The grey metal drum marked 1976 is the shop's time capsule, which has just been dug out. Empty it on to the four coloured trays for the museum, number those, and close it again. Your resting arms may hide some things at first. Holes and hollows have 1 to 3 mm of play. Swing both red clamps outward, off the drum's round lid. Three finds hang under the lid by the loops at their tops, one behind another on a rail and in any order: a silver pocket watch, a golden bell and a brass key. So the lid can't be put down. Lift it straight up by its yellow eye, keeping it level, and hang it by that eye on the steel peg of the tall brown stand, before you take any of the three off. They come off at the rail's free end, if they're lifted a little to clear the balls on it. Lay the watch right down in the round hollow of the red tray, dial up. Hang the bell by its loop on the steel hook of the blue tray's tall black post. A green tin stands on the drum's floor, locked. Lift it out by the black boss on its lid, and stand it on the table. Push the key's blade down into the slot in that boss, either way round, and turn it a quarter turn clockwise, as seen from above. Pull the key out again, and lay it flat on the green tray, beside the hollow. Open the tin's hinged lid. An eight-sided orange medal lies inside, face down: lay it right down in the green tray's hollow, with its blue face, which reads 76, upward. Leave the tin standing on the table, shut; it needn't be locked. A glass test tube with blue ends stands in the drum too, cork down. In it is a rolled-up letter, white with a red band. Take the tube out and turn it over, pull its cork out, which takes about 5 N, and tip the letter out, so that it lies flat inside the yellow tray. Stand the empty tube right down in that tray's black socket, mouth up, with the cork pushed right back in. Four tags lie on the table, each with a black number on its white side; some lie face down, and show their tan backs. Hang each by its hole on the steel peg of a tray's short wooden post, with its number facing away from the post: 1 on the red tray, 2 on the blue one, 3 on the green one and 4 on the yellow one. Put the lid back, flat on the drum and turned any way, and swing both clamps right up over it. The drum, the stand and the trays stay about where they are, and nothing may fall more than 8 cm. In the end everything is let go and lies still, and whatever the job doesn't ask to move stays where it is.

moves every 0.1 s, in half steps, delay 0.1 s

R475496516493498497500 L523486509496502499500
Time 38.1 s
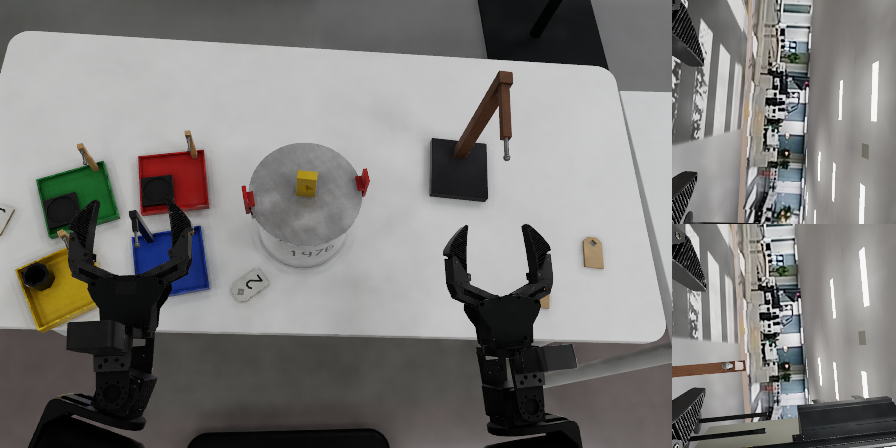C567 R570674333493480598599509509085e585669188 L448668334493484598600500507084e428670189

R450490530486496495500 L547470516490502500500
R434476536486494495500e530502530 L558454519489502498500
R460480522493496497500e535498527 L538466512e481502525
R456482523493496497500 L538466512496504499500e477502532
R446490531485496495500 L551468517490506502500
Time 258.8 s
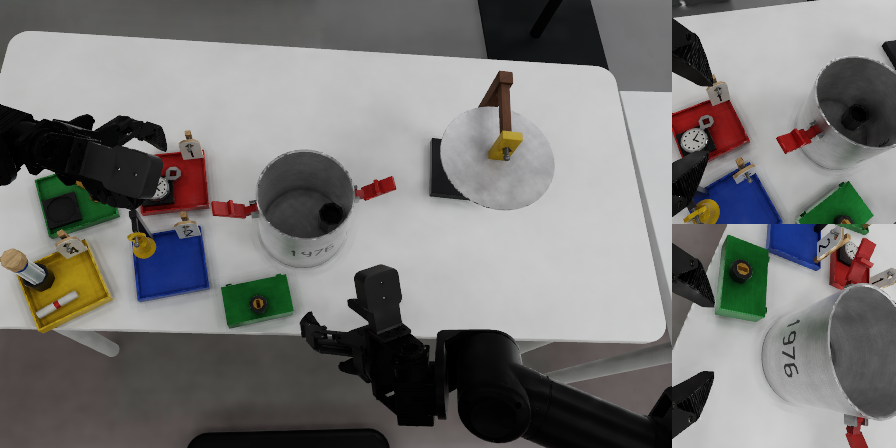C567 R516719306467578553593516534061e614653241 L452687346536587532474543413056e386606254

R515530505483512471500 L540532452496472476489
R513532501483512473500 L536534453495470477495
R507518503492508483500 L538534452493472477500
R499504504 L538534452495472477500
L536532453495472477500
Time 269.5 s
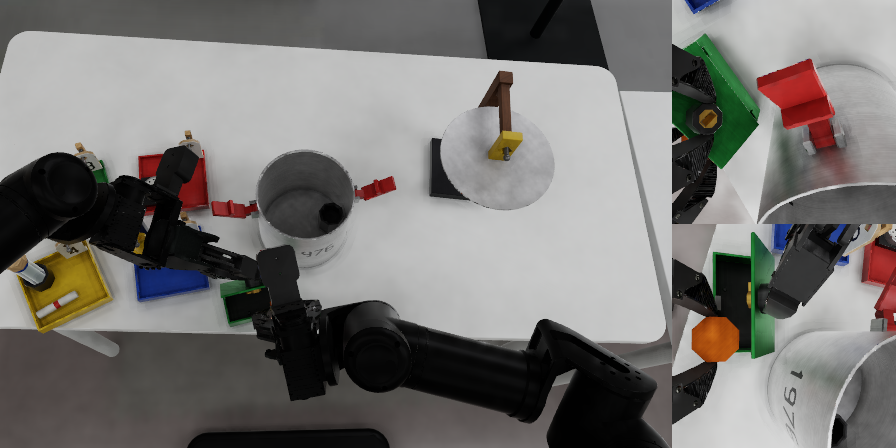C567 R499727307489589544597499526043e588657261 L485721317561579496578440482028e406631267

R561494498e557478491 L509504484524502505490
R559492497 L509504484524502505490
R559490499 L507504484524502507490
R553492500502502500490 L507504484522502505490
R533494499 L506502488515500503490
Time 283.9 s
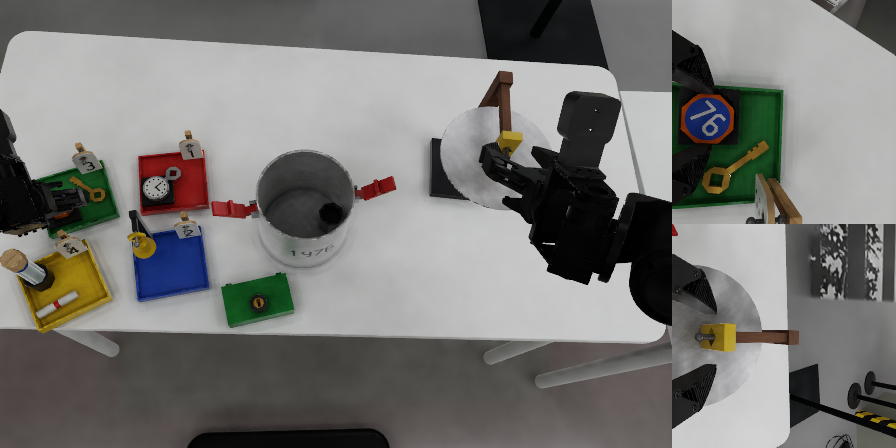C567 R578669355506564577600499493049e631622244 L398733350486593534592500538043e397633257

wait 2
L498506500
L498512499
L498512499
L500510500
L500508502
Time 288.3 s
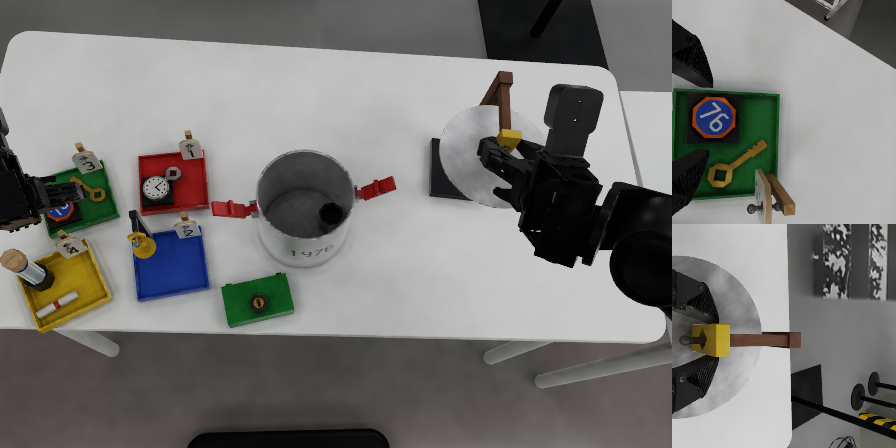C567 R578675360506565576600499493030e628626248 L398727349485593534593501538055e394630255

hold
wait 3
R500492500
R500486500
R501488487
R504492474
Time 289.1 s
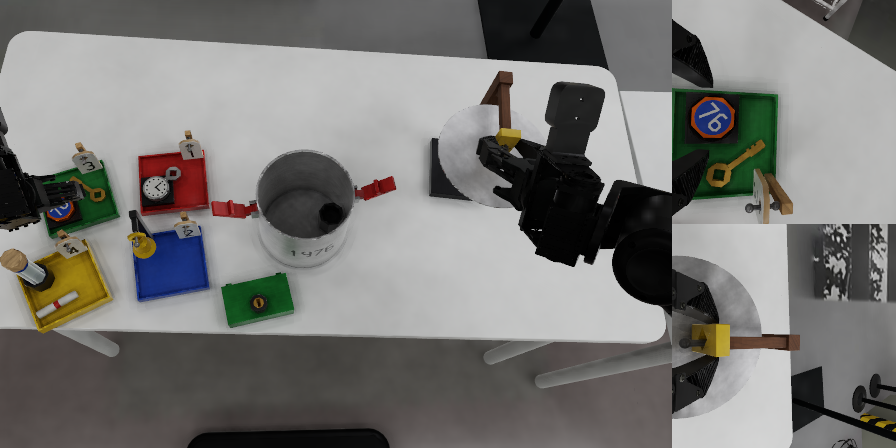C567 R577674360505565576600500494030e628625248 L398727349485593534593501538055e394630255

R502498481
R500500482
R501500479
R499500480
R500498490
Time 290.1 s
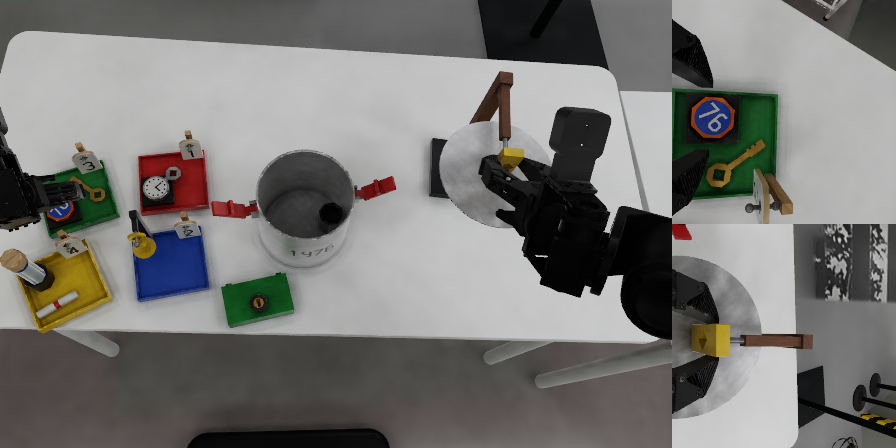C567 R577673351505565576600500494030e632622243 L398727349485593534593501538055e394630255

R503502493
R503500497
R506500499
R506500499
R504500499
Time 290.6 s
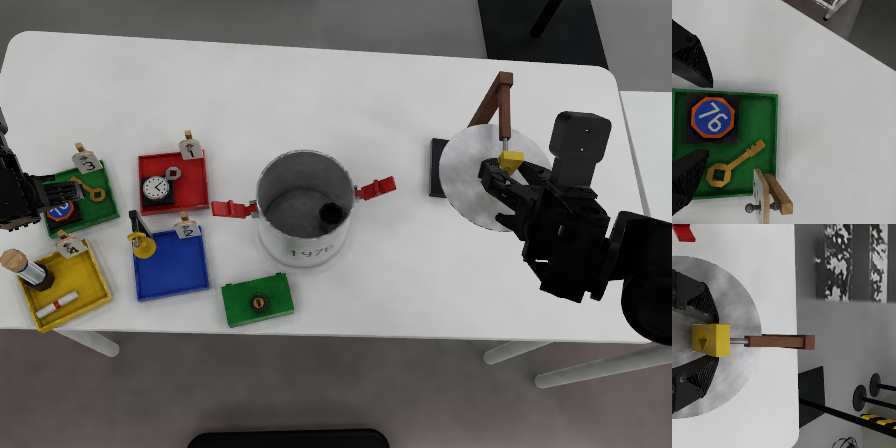C567 R577673350505565576600500494030e632622242 L398727349485593534593501538055e394630255

hold
hold
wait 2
R472506494502492500490 L513476495508506500500
R442512489500484500490 L527452492518510500500
R424520481498480500490 L534446488520514499500
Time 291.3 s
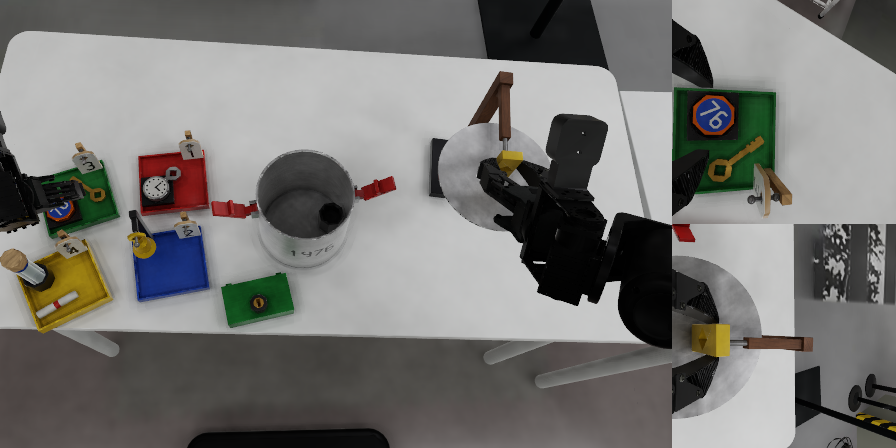C567 R574674350504564577600499496030e632623242 L399723349486591538593499536055e391629252

R427516484500480500490 L540448485520516499500
R425512487500480500490 L540446487522514499500
R425512489498480500490 L540448487520514499500
R424506499499480502490 L545454483520516499500
R427502511500482502490 L547458483523514501500
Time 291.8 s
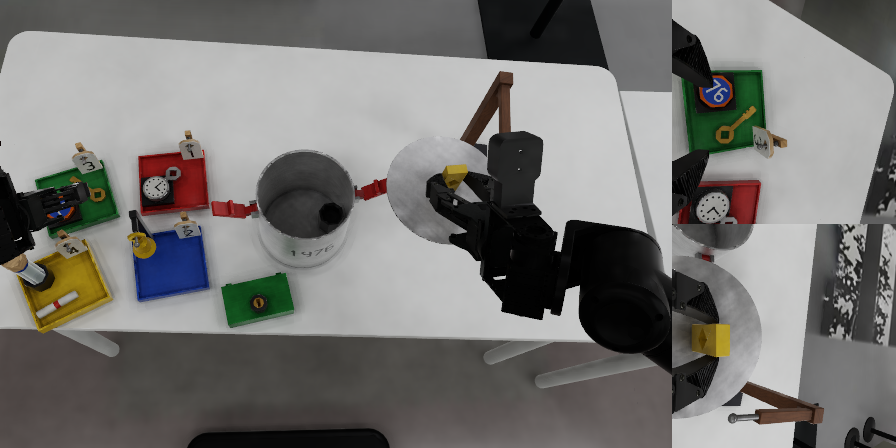C567 R555678346490565575599499514030e627628247 L407708347491582557597494524055e382623238

R430500516500482500490 L550464478520514499500
R429498521500482500490 L558474476518516500460
R430494525500484500490 L560482474520514499460
R432494524500484500490 L567490470520514497460
R429494514500482502490e461520534 L566492466518514500468
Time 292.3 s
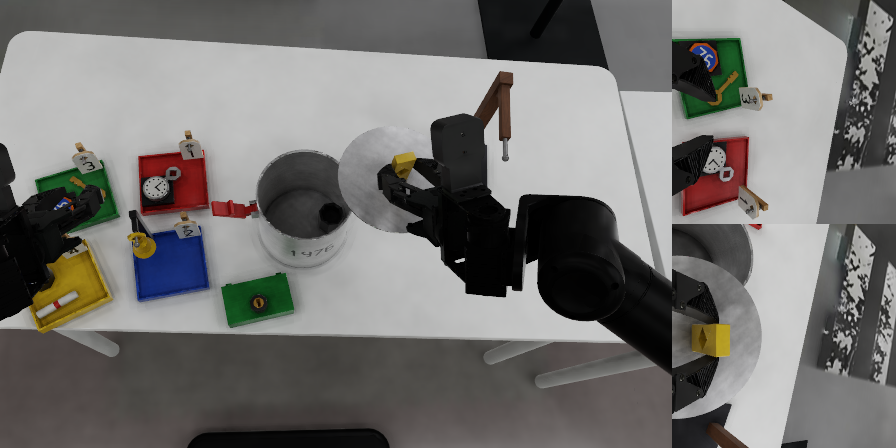C567 R537677350478565573596499529030e619634257 L420698343498568574599491510025e378619229

R429494504500484502490e460520530 L566492468518514500481
R426494499500484500490 L564492467518514500492
R427494494500482500490 L562494467518514500500
R426492493500482500490 L562494467518514500500
R428494490500484500490 L563494469516512498500
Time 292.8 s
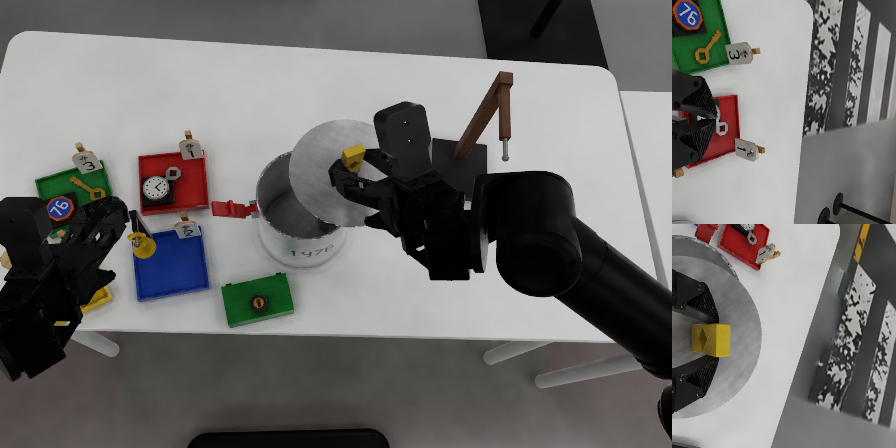C567 R519676351467565569590500543030e609637265 L435693337508552585600492496000e378621226

R432508489500486500490 L566502468520514497500
R440524489500486500490 L570506467524516498500
R457524492498490500490 L552518469514512499500
R480534494 L543534474515510501500e518552490
R494548499 L546544479523514501500e528570487
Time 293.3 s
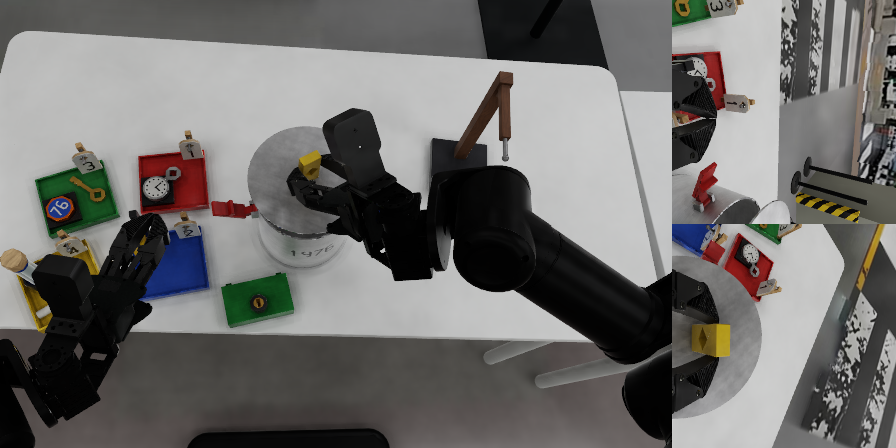C567 R505679349460564565585500553030e602640269 L451692331519534592598494482000e380629225

R497550495 L538552477514512499500
R496528493 L530554487515508501500
R497506497 L537552491519510502500
L537560489515510501500
L517540494506506501500
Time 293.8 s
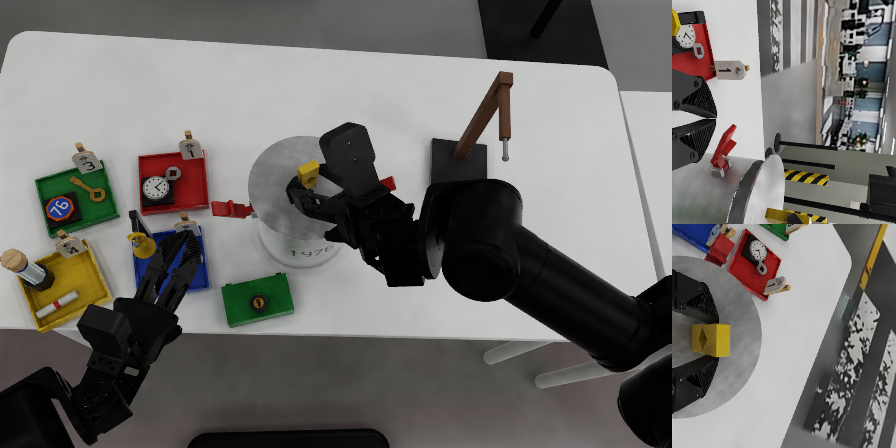C567 R505686349460565565585500553030e602642268 L462702328529516594596499471000e388644224

L510524508
L511510522
L512506526502502500500
L507504523
L506506517
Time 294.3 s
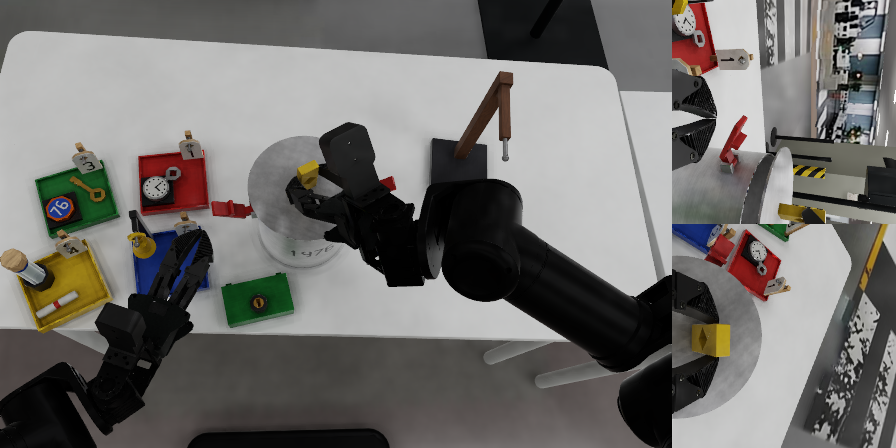C567 R505686348460565565585500553030e602642268 L465707331531515594595499469000e393650226

L508504515
L507504513
L507504513
L507504513
L504502509
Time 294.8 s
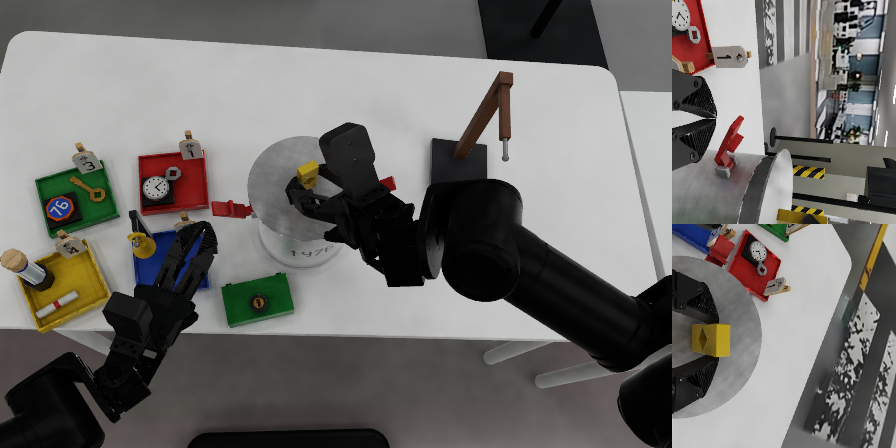C567 R505686348460565565585500553030e602642268 L466708335531514594595499469000e395652227

L503502503
hold
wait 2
R498504500502498500490
R498508499
R501512498501500498490
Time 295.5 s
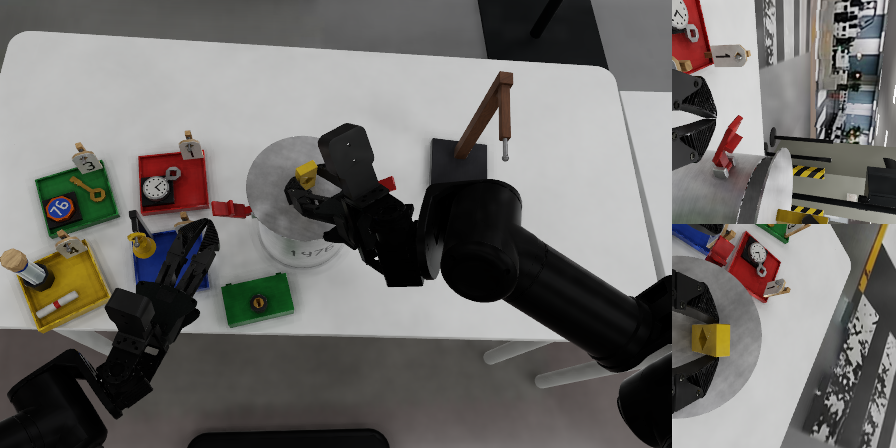C567 R504686349459564565584500554030e602642267 L467708336531514594595499469000e395652228

R503514497
R501516498
R501518498
R501518498
R501514498
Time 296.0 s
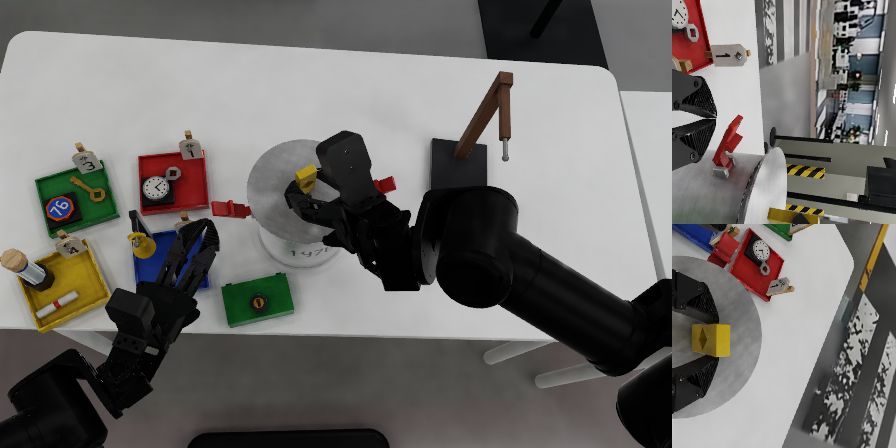C567 R504689348459564565584499554030e602643267 L467708336531514594595499469000e395652228

R502512500
R500510500
R500508498
R500506498
R501506498
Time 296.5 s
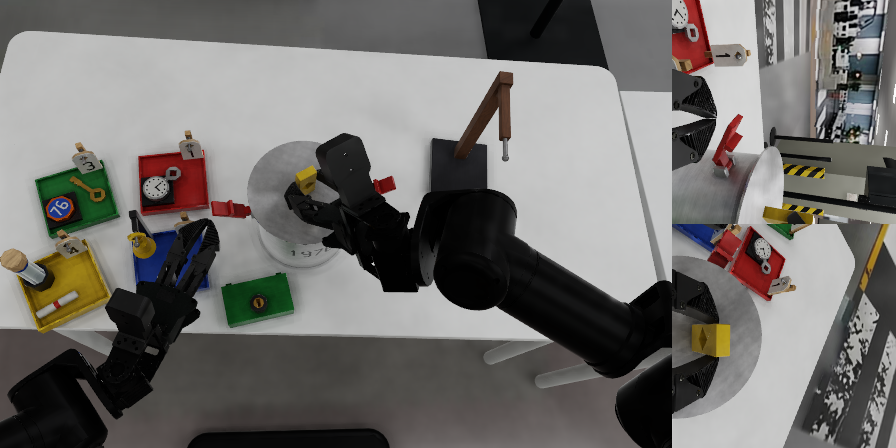C567 R504691348460564565585499553030e602643266 L467708336531514594595499469000e395652228

R501506498
R501506498
R501504498
R501504498
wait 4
R500500498500500498521
R500500498500500498521
R500498500502500500519
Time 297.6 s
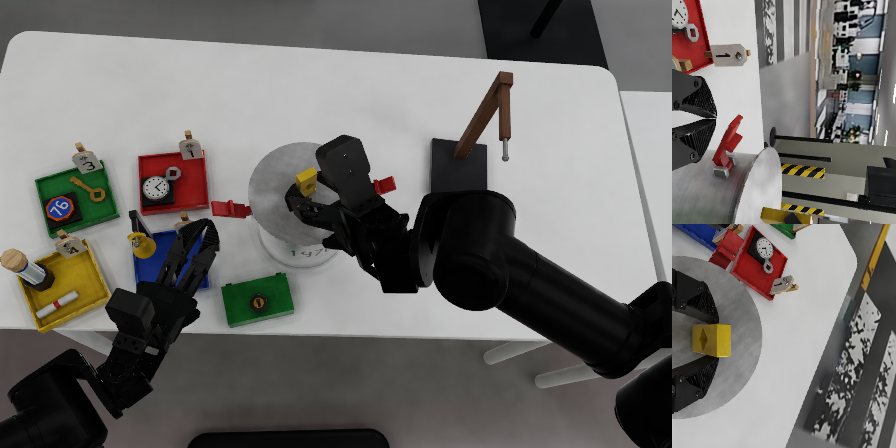C567 R504692348460565565585499553035e602643266 L467708336531514594595499469000e395652228

R502494501502500500510
R517472476
R533450449
R550472470507498504500
R560510492510494508500
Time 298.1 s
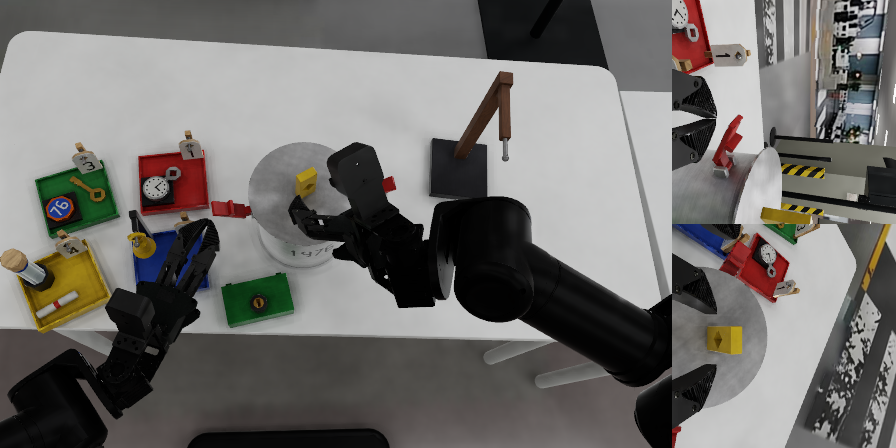C567 R509686343459563566584499554049e607641263 L467708336531514594595499469000e395652228

R571534498510494508500
R547522497507496504500
R548522495505498505460
R555516499511494510460
R576528501510496506460
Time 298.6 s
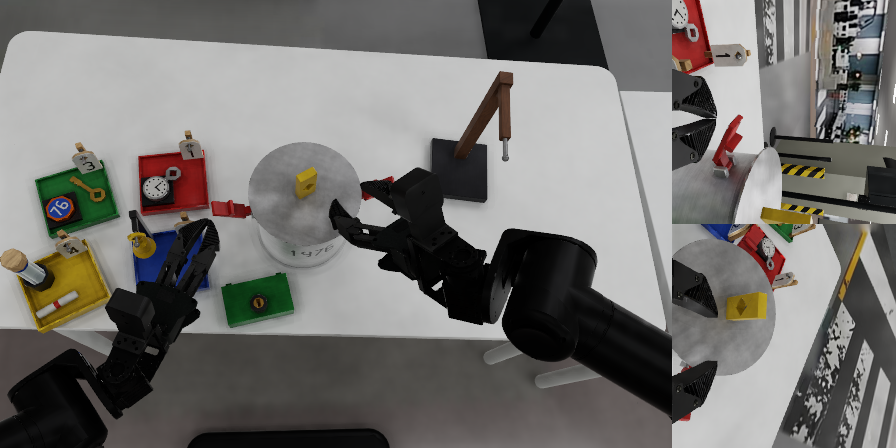C567 R522689343451554569581500558033e621638250 L467708336531514594595499469000e395652228

R551524498505498503475
R549522499505496505489
R560520500508494508500
R581534502510496506500
R551526500505498505500e512498471
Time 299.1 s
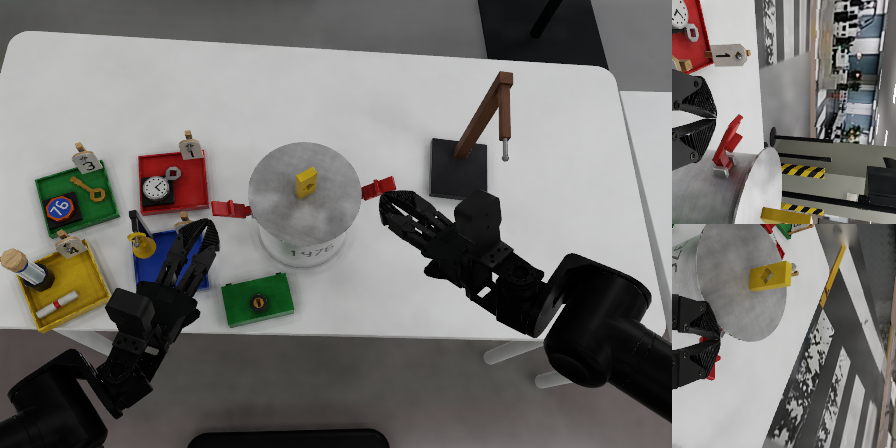C567 R537693343444544570578500562000e628633240 L467708336531514594595499469000e395652228

R545540500505498505500
R545542506510494508500
R552556504508496506500
R538542504505498505500
R509530512
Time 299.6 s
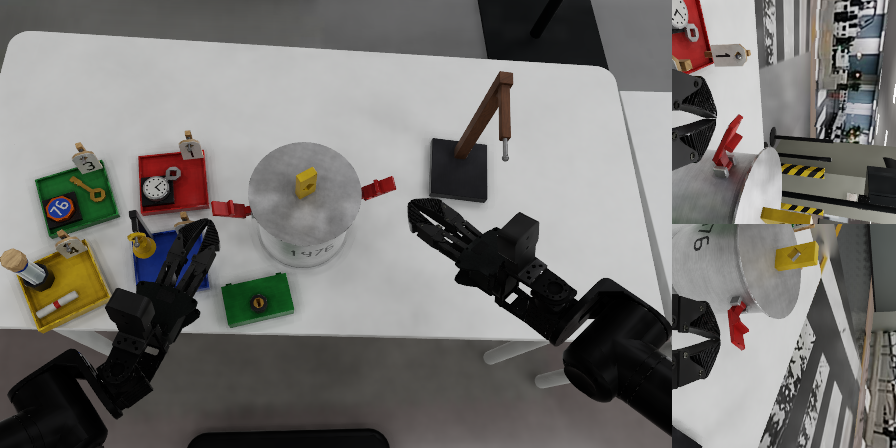C567 R548702344438535570575500566000e628636236 L467708336531514594595499469000e395652228

R489520521
R483510523
R488508519
R491508514
R491506512
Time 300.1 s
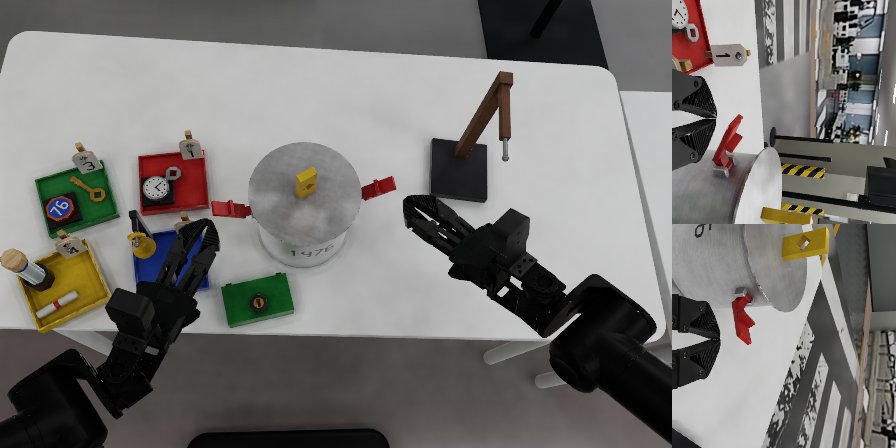C567 R546706349438535570575501566000e625641238 L467708336531514594595499469000e395652228

R493506512
R491506512
R492506510
R494504508
R497502505
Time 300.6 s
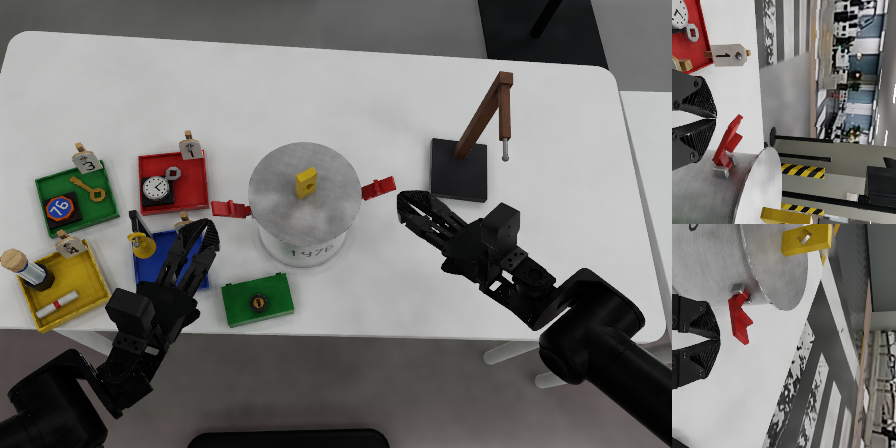C567 R544708351438535570575501566000e622643240 L467708336531514594595499469000e396652228

hold
hold
hold
R486500511 L509500514
R472502523502500500500 L521500528
R474482518 L520482524
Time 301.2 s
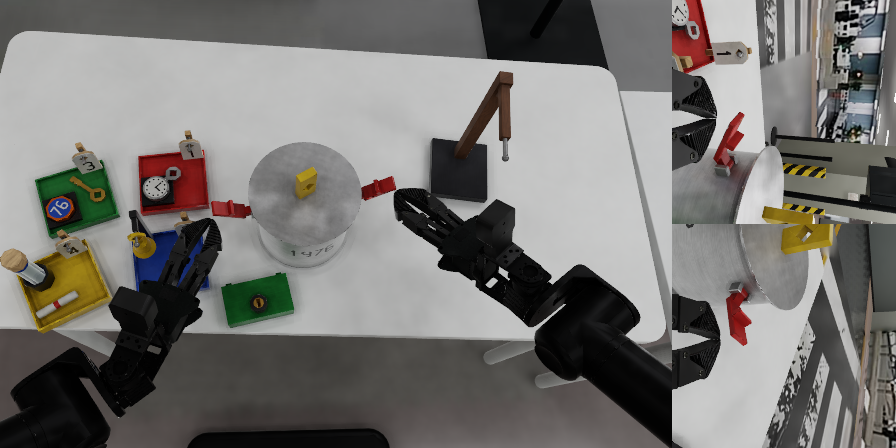C567 R542709353438535570575500566000e622644241 L468709337531515594595499468000e396653229

R487468505 L511466514
R485456499 L512458509
R482454500 L516454509
R477456499 L521458510
R473458498 L523462511
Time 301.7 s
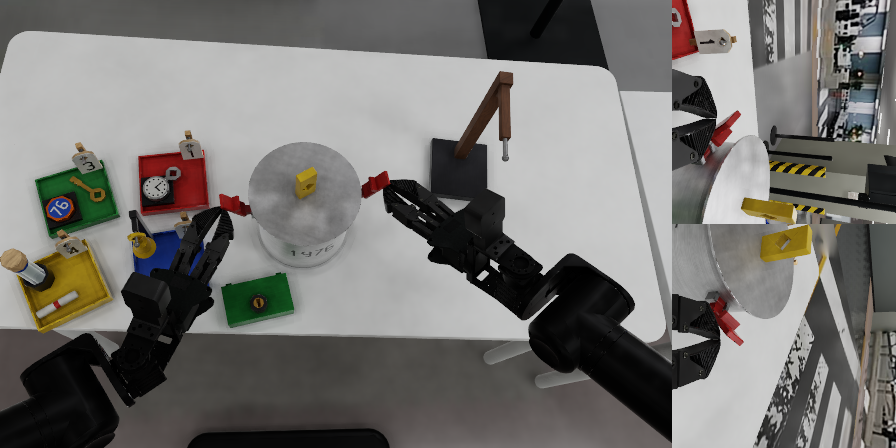C567 R538702353438536570575500566000e622643242 L473702339531515594595500468000e396652231

R475466498 L521468510
R479476499 L518474508
R485484499 L516482507
R490488500 L510488506
R488488501 L510488506
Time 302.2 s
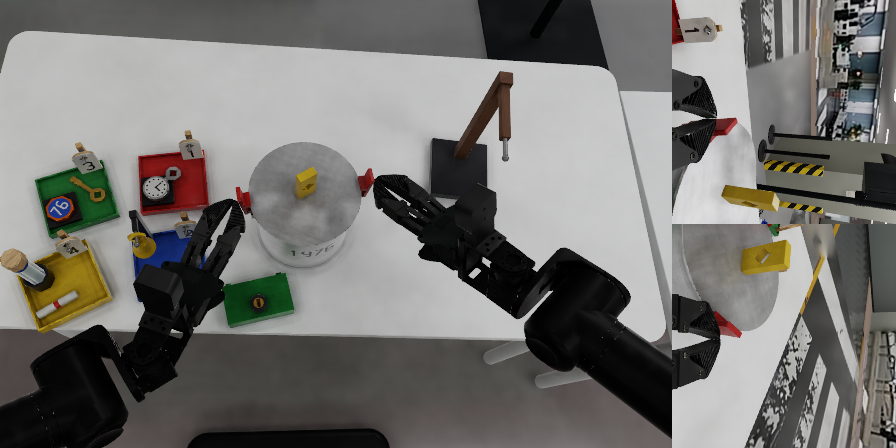C567 R533697353438535571575500566000e622642243 L477698340531515594595500468000e396651233

R485488499 L512488506
R483488498 L514486507
R485490497 L512488506
R487492499 L507490504
R489492498 L507490503
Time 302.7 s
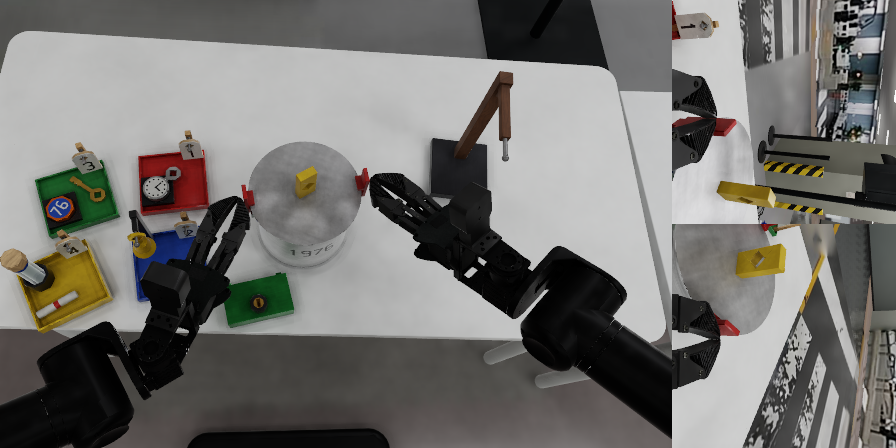C567 R532696353439535571576499565000e622641243 L479697341530515594595500469000e396651233

R489492496 L507490503
R489492496 L507490503
R489492496 L507490503
R489492496 L507490503
R489492496 L507490503
R489492496 L507490503
R511486485 L492488481
R533478474 L476484460
R552482469 L462492449
R554484469 L461496447
R537478473500500500530 L472476451500500500540
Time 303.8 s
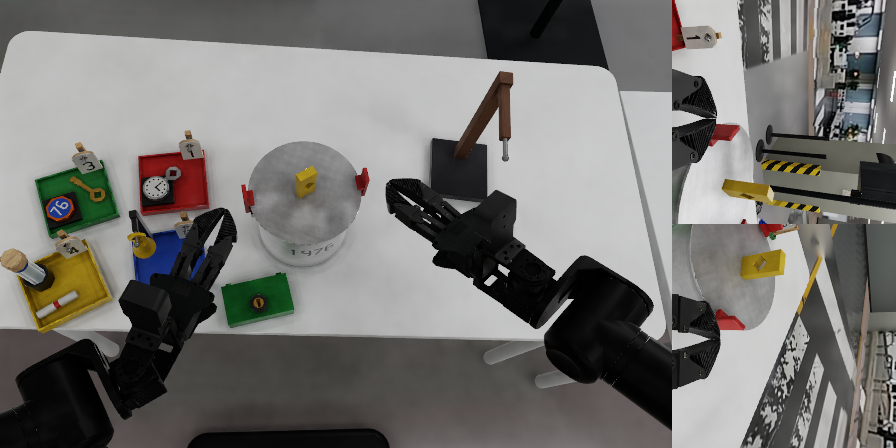C567 R539693348438534571575500566000e627636239 L473694334531514594595500469000e392647229

R518476479500500500530 L484462459500500500540
R509474486500500502525 L494458466502500500540
R508480490500500502512 L493468471500500500536
R506486492500500500505 L495478479498500500524
R506486490500500500532 L498490490500500500514
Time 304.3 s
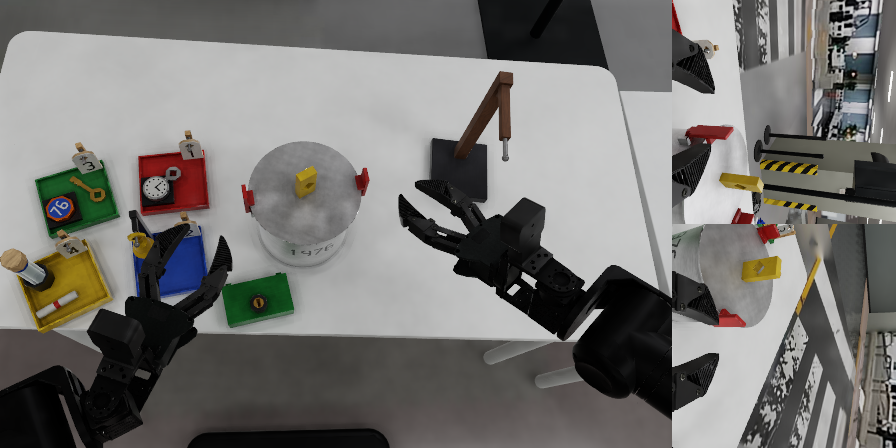C567 R543687344438534571575500566028e632629235 L470686325531514594595500469050e385640224

R508484490500500500531 L499498496500500500506
R508484492500500500524
R506484492500500500512
R506486492500500500505
R506488492
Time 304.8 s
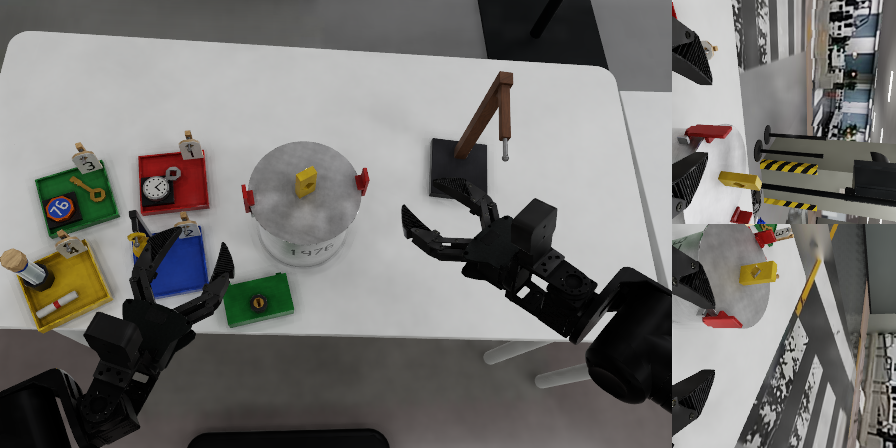C567 R545684342438535570575500566059e633626234 L469686324531514594595500469059e385639224

R506488492
R505490495
R501494498
hold
hold
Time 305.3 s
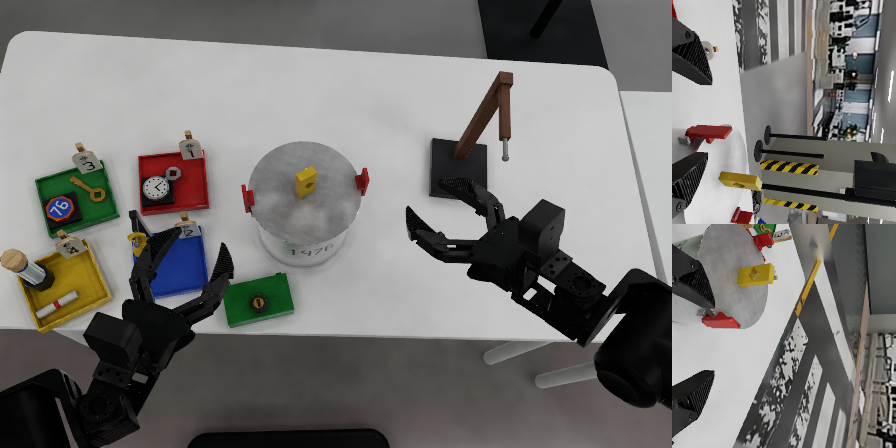C567 R546682341438535570575499567059e634623233 L469686324531514594595500469059e385639224

hold
hold
hold
hold
hold
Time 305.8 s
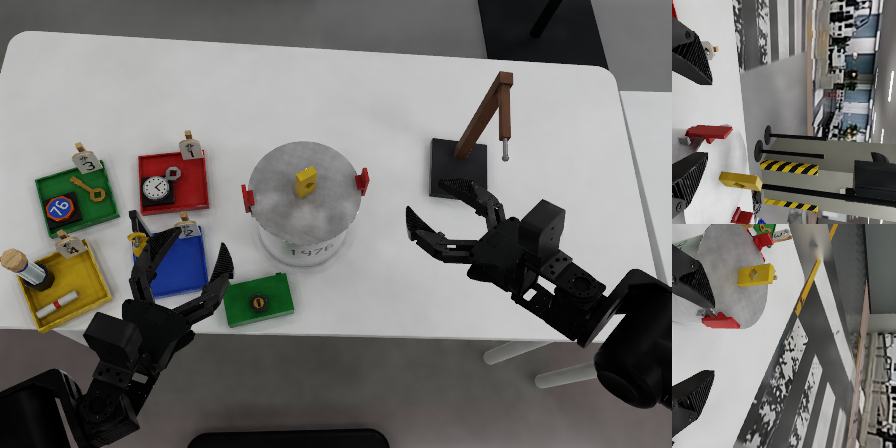C567 R546682341438535570575500566059e634623233 L469686324531514594595500469059e385639224

hold
hold
hold
hold
hold
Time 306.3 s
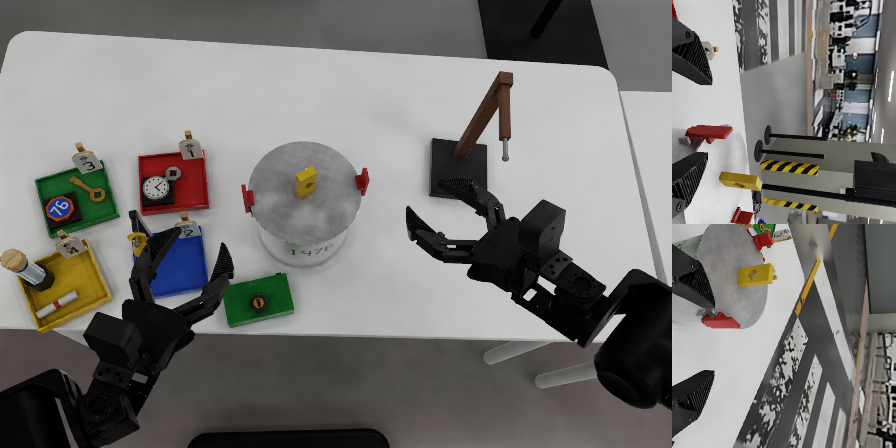C567 R546682341438534570575500566059e634623233 L469686324531514594595500469059e385639224

done
